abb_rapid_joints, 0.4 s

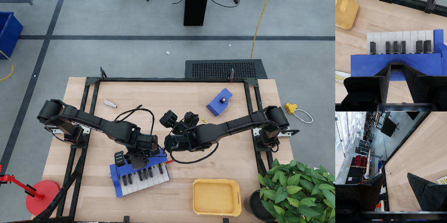R joints 13 110 90 -38 57 121, 42 5 213, 75 47 -46, -16 -54 -82, 54. L joints -12 97 70 -50 16 58, -120 130 107, -31 -14 -94, -32 95 -4, 26. Camera -293 -2 1013, 42 2 -91, 1 -100 -2
T_ROB_R: MoveAbsJ [12.8,109.7,89.9,-37.7,56.6,120.7], vmax, fine, tool0;
T_ROB_R: g_MoveTo 54.2;
T_ROB_L: MoveAbsJ [-11.8,97.1,70.4,-50.4,16.3,57.9], vmax, fine, tool0;
T_ROB_L: g_MoveTo 25.9;

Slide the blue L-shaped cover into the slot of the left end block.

T_ROB_R: g_MoveTo 55.0;
T_ROB_L: MoveAbsJ [-12.2,97.2,69.7,-49.5,16.2,57.8], vmax, fine, tool0;
T_ROB_L: g_MoveTo 15.2;
